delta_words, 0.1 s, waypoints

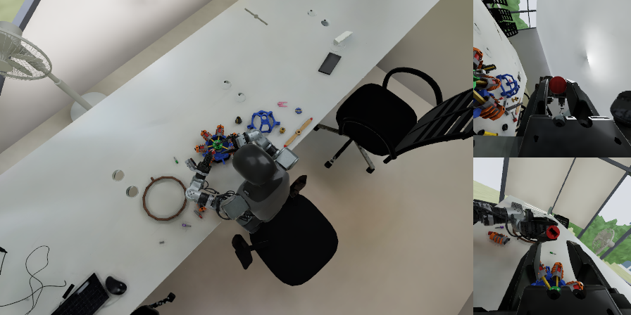R -77 1036 376, -91 -6 -41, -35 -41 84, 39. L -125 1032 353, 41 -42 81, -1 -89 -46, 25. Camera 1235, -1 95 30, 100 1 0

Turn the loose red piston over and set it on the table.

R up 2 near 2 ccw 1 tipleft 1 close 1 L right 1 up 2 away 1 tipaway 1 cw 1 tipright 1 close 25
